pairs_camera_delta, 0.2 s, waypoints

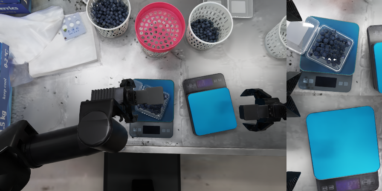R 396 56 796, -13 6 99, -5 -100 5, 103. L -34 22 743, 19 6 98, 8 99 -7, 98. Camera 878, 2 -11 -99

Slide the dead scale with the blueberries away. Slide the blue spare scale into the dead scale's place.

R: position x=+1 y=-2 z=+6 rotation rx=-1.0 ry=+0.7 rz=-2.1 | L: position x=+10 y=-2 z=+3 rotation rx=-0.5 ry=-0.7 rz=+2.5 grip=-1
